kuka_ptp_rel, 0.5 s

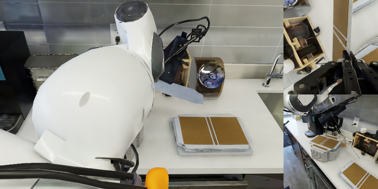R joints -137 25 119 -126 -36 144 -65, 573 -248 317, 51 -20 -83, -75 36 -55, 3. Camera -106 -212 777, 79 1 -62, 3 -100 2

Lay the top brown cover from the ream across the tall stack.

PTP_REL {A1 -1.00, A2 -9.51, A3 21.37, A4 6.15, A5 -4.83, A6 -20.13, A7 43.82}
GRIP(0.0)
